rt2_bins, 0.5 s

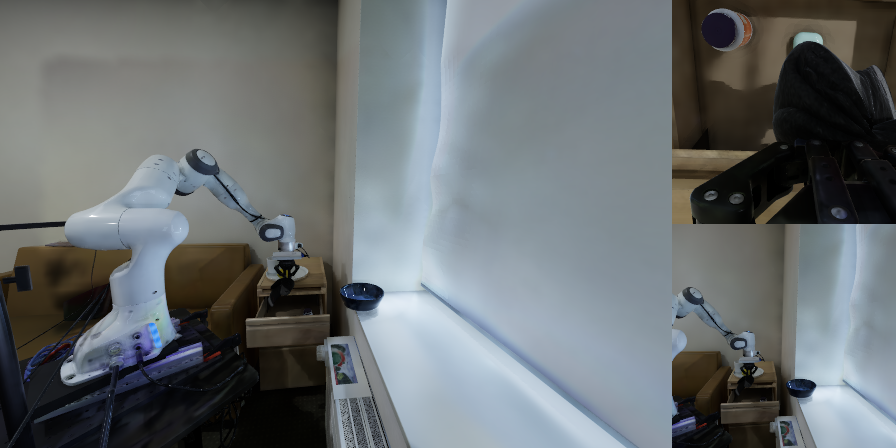R 580 76 253, 0 1 -100, -70 71 1, 12. Camera -118 -785 702, 78 61 -13, 62 -79 2

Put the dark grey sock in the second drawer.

0 129 127 70 128 128 128 254
